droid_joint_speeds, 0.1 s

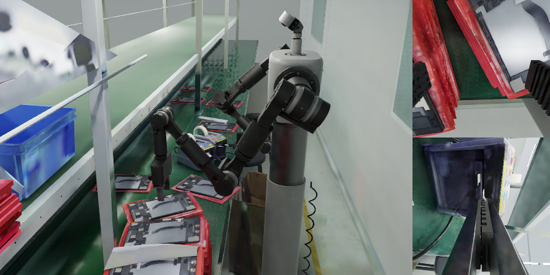R joints -41 103 -52 -96 31 141 81, 290 -350 113, 82 -53 -22, 19 -12 98, 0. L joints -117 -98 97 -109 4 138 -7, 480 426 207, -3 -1 -100, -1 -100 1, 80. Camera 125 1767 930, 13 -93 -34, -99 -14 0

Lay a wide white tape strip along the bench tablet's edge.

[0.11, 0.00, 0.43, 0.04, -0.09, -0.42, -0.63, 1.00, 0.00, 0.00, 0.00, 0.00, 0.00, 0.00, 0.00, 0.00]
